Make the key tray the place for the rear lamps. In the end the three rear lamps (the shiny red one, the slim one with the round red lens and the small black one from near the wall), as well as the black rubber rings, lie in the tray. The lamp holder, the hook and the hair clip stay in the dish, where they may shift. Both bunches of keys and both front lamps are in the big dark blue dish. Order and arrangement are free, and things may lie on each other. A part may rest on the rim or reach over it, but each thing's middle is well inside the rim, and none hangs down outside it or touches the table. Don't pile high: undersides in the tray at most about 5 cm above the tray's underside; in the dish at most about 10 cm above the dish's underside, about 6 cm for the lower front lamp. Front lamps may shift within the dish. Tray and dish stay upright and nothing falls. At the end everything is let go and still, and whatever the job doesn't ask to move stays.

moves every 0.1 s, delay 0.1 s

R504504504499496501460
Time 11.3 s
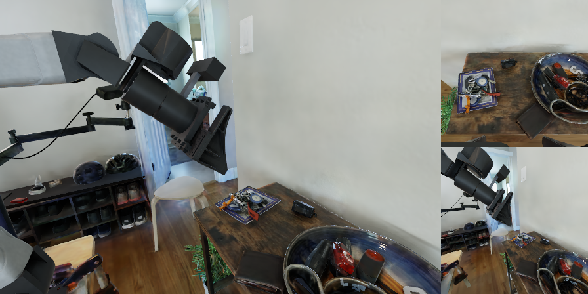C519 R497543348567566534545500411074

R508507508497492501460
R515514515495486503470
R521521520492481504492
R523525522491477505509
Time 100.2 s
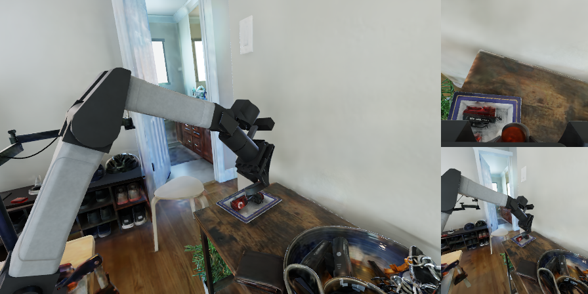C519 R526580393556575535566486426034

R493513512503506498490
R499516509503505497490
R504516510504503496490
R506518510504502496490
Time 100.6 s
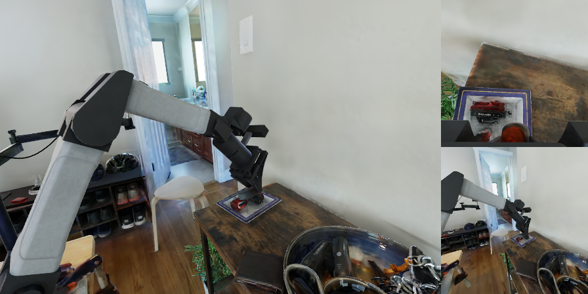C519 R522585394556576532562486423034

R506520509503501497490
R505515509503501497490
R504513509503500497490
R504510509503500497490
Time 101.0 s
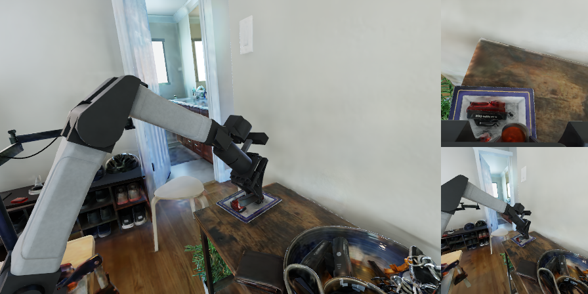C519 R522591394557576532561486422034

R505510509503500497490
R504511508502500497490
R503513507502500498490
R502513507
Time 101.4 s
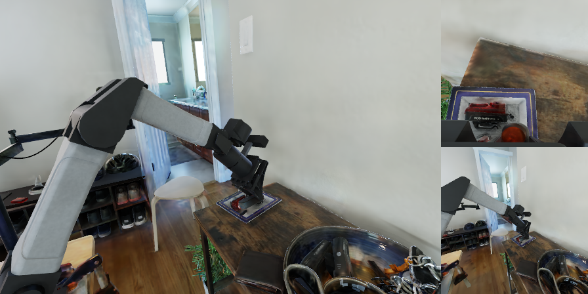C519 R523593395558575532561486422034

R503512508
R503508508502500498490
R503506507502500498490
R502504507502500498490
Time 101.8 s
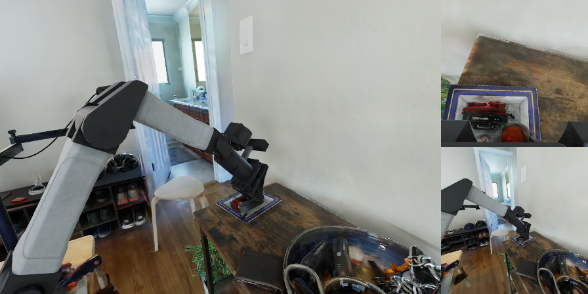C519 R523595395558575532561486422034

R502504507
R502504506
R502504506
R501504506
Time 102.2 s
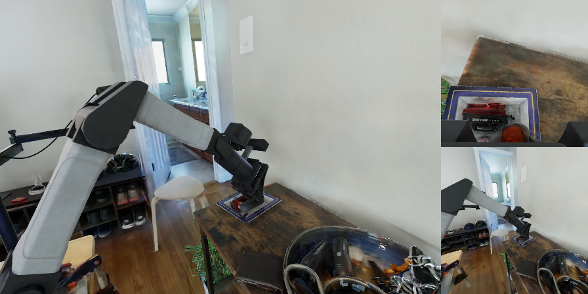C519 R523595395558574532561486422034

R501503506
R500503505
R499502503
R499501502
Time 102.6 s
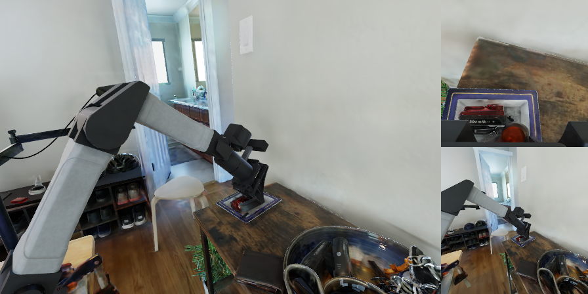C519 R524596396560573532560485422034

R498501502
R498501502
R498501501
hold
R499501501500500500514
R499500501500500500512
R499500501500500500512
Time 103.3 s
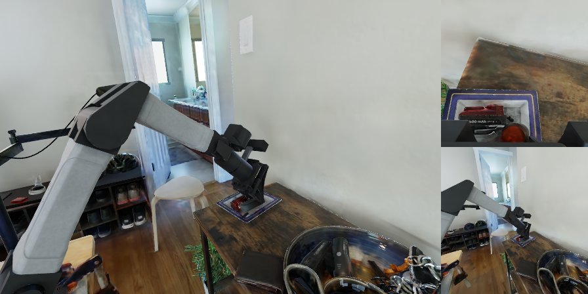C519 R524596396560573532560485421034

hold
R500499497
R501499495
R501499496
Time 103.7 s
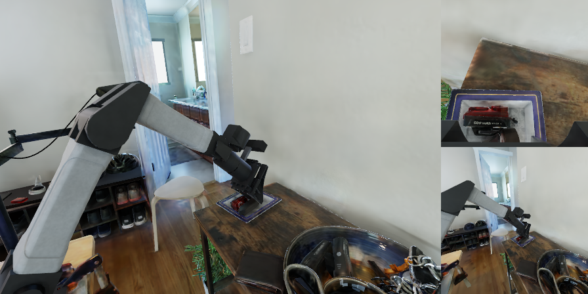C519 R523596397560573533561486422044

R499486495
R497473494
R493455492
R492436491
R504426481499500495488
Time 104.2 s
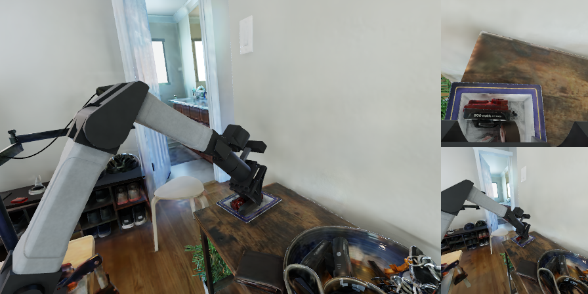C519 R522597396558575532561486422044

R516424472497500492488
R523444462494499491500
R528465454490500491506
R528481450487500492500
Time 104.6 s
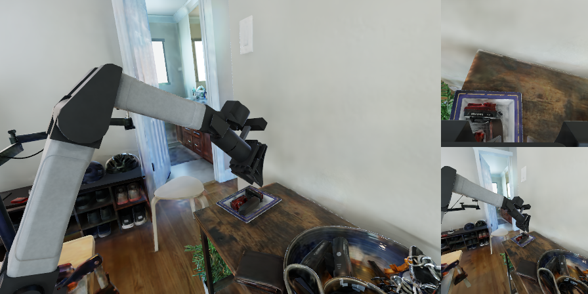C519 R525579390561572531561482423033

R519486464490499494500
R518486467490499493500
R520486464489499492500
R525484459488499491500
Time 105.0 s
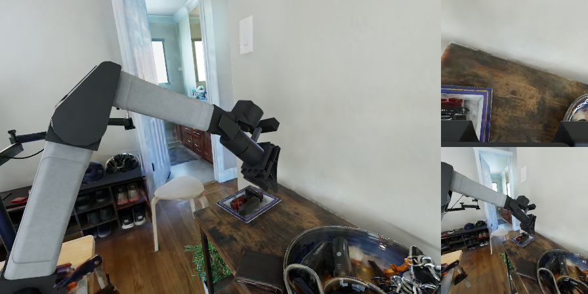C519 R532579379564573525560472425031

R522482468491500491500
R526480465492501490500
R527481464491500490500
R529482460490500489500
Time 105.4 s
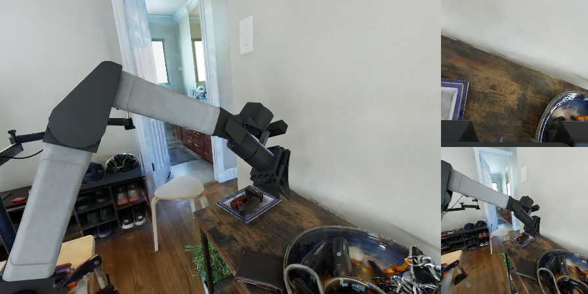C519 R537579370567572520560465428031

R523483468492500491500
R524484466491500490500
R526484465490500490500
R529485460489500489500
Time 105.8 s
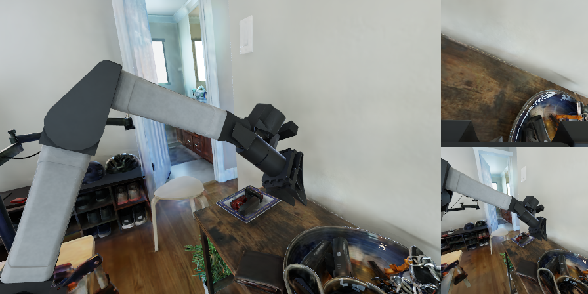C519 R544578360571569515558455432031

R523486469491500491500
R524489466490501492500
R525491465489500492500
R529493460488500491500
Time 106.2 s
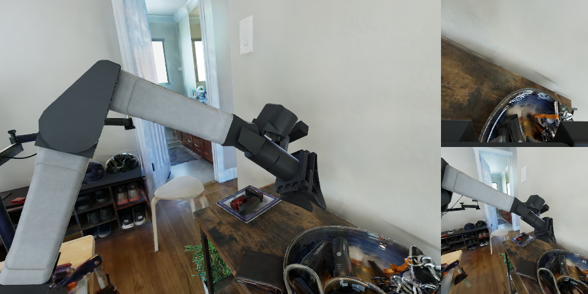C519 R551575350576564511554446436031

R523495469490500493500
R524495466490501493500
R526495465489500493500
R530494460488500492500
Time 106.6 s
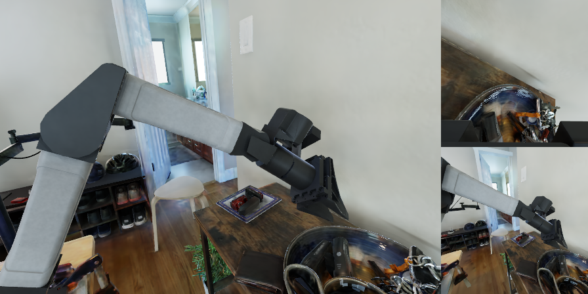C519 R558576341579560506551438440031

R524493470490500493500
R526494473492500493500
R528494480493500492500
R530495483494499492500
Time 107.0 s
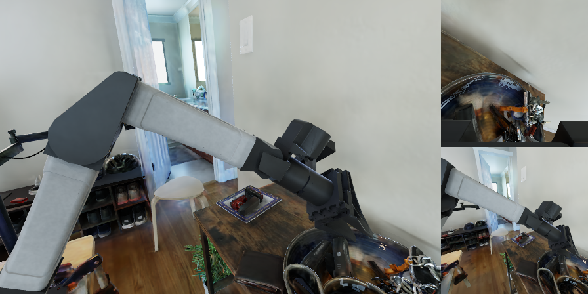C519 R564579331581558501549432446031

R527495485495499493500
R524493486495500494500
R519488488497500494500
R517487492498500494500
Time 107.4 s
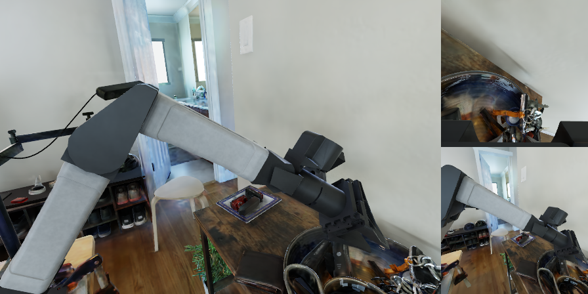C519 R569583328582557499549429449031

R515490496499500495500
R515493497499500495500
R515496497499500496500
R514496496499500497500
